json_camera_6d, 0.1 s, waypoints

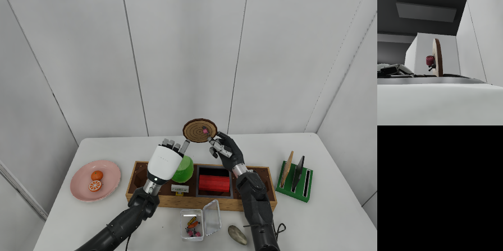R 73 40 825, -68 -60 -41, 12 -65 75, 5, tips -56 139 170, -51 167 164, -41 122 106, -58 127 97, -85 124 93. L -13 71 781, 37 -41 83, 41 -73 -54, 29, tips -5 128 185, -6 177 180, 5 124 115, 24 129 113, 45 130 116. Camera 834, -1 -74 -68
{"right": {"position": [0.073, 0.040, 0.825], "rotation": [0.720, -0.467, -0.513, 0.117, -0.648, 0.753], "gripper": 0.005, "thumb": [-0.056, 0.139, 0.170], "index": [-0.051, 0.167, 0.164], "middle": [-0.041, 0.122, 0.106], "ring": [-0.058, 0.127, 0.097], "little": [-0.085, 0.124, 0.093]}, "left": {"position": [-0.013, 0.071, 0.781], "rotation": [-0.834, -0.541, 0.103, 0.410, -0.734, -0.541], "gripper": 0.029, "thumb": [-0.005, 0.128, 0.185], "index": [-0.006, 0.177, 0.180], "middle": [0.005, 0.124, 0.115], "ring": [0.024, 0.129, 0.113], "little": [0.045, 0.130, 0.116]}}

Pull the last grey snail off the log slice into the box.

{"right": {"position": [0.072, 0.040, 0.825], "rotation": [0.718, -0.471, -0.513, 0.113, -0.648, 0.754], "gripper": 0.000, "thumb": [-0.056, 0.139, 0.170], "index": [-0.051, 0.167, 0.163], "middle": [-0.041, 0.122, 0.106], "ring": [-0.058, 0.127, 0.097], "little": [-0.085, 0.124, 0.093]}, "left": {"position": [0.007, 0.060, 0.771], "rotation": [-0.766, -0.634, -0.103, 0.580, -0.614, -0.535], "gripper": 0.036, "thumb": [-0.005, 0.129, 0.185], "index": [-0.006, 0.177, 0.180], "middle": [0.005, 0.124, 0.115], "ring": [0.024, 0.129, 0.113], "little": [0.045, 0.130, 0.116]}}
